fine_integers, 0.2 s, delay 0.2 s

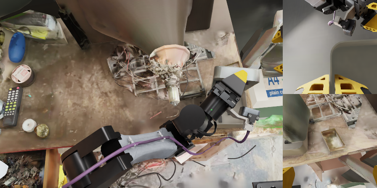R 393 -325 145, 15 78 -61, 98 -19 -1, 93. L 278 -175 262, 64 -74 21, 30 -1 -95, 2. Camera -13 6 869, 40 11 -91, -5 -99 -15
39319,-32467,14550,-18546,-15201,-9112,9252,27830,-17460,26247,-3970,15814,-18024,211

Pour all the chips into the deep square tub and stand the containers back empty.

39319,-32467,14550,-18546,-15201,-9112,9282,24416,-16828,25334,-2604,14513,-18157,0
